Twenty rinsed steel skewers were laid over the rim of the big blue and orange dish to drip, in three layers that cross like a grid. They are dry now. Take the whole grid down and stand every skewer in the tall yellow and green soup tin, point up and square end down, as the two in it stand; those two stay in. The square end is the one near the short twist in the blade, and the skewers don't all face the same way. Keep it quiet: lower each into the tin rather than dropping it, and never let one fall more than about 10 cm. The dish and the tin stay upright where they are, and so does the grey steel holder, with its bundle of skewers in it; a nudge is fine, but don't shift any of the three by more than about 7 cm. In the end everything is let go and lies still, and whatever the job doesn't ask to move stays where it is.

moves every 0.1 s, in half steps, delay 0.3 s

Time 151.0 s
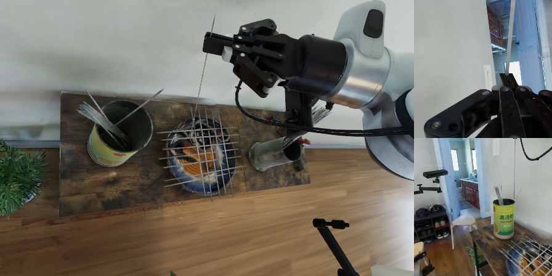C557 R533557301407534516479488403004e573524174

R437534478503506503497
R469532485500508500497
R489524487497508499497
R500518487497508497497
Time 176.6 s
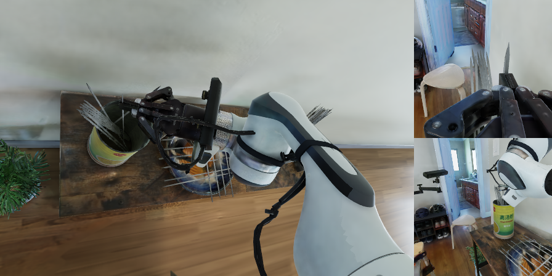C557 R520619299403521516516501599003e571533192

hold
hold
R499500498500500500516
R499500498500500500516
R499500498500500500515
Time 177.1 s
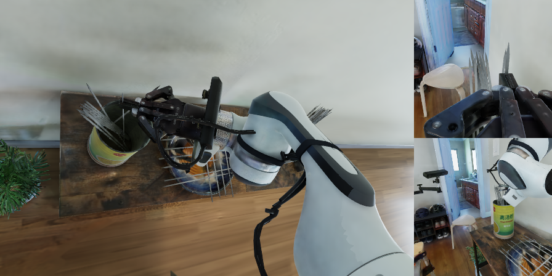C557 R520619299403521516516500599003e571533192

R499500498500500500505
hold
hold
hold
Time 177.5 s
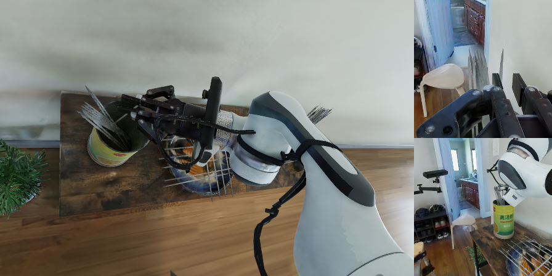C557 R520619299403521516516500599019e571533192

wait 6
R514496497
R526494495
R566496496507498491500
R601500496516496484500
R616508499531488468500
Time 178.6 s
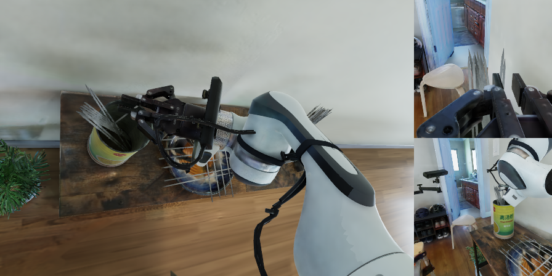C557 R520619299404521516517500599019e571533192

R617512501543480455500
R604518506551472446500
R593526512555470438500
R589534517554466436500
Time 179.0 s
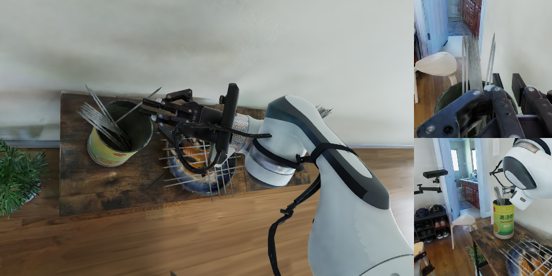C557 R533620300406528518516489598019e574533192

R588540520554462436500
R588546520549456436500
R587550524548454436500
R586556527545450435500
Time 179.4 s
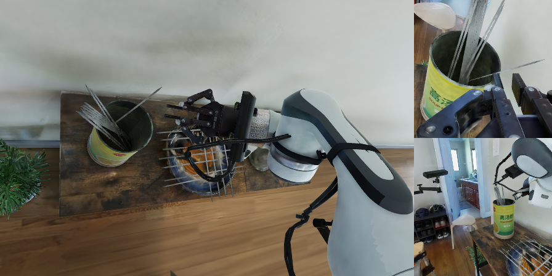C557 R548625303414549517496461592019e575532191

R585562531541448437500
R584568534537444438500
R585570538535440437500
R585574538531436438500
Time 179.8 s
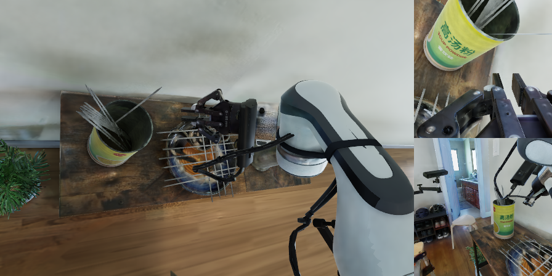C557 R559630305427567516468447578019e575533191

R586574540527436438500
R584574540523434439500
R582574541519432440500
R580576542515428440500
